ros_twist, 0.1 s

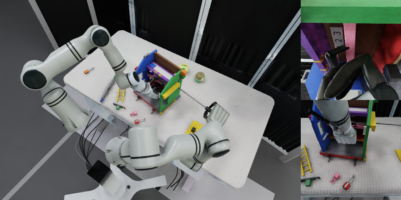R 445 -295 129, 45 70 -55, 85 -15 50, 18, tips -15 99 106, -32 116 132, -29 87 77, -41 86 60, -60 81 54. L 462 24 132, 94 35 3, 3 0 -100, 11, tips 14 97 105, 40 108 134, 36 84 80, 48 85 63, 64 81 53. Camera -136 -338 976, 46 31 -83, 57 -82 0

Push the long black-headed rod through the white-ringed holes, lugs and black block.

right_twist: {linear: {x: 0.005, y: 0.026, z: -0.005}, angular: {x: 0.00, y: 0.00, z: 0.00}}
right_gripper: {position: 0.000}
right_thumb: {thumb_x: 0.000, thumb_y: 0.000, thumb_z: 0.000}
right_index: {index_x: 0.000, index_y: 0.000, index_z: 0.000}
right_middle: {middle_x: 0.000, middle_y: 0.000, middle_z: 0.000}
right_ring: {ring_x: 0.000, ring_y: 0.000, ring_z: 0.000}
right_little: {little_x: 0.000, little_y: 0.000, little_z: 0.000}
left_twist: {linear: {x: 0.000, y: 0.000, z: 0.000}, angular: {x: 0.00, y: 0.00, z: 0.00}}
left_gripper: {position: 0.000}
left_thumb: {thumb_x: 0.000, thumb_y: 0.000, thumb_z: 0.000}
left_index: {index_x: 0.000, index_y: 0.000, index_z: 0.000}
left_middle: {middle_x: 0.000, middle_y: 0.000, middle_z: 0.000}
left_ring: {ring_x: 0.000, ring_y: 0.000, ring_z: 0.000}
left_little: {little_x: 0.000, little_y: 0.000, little_z: 0.000}
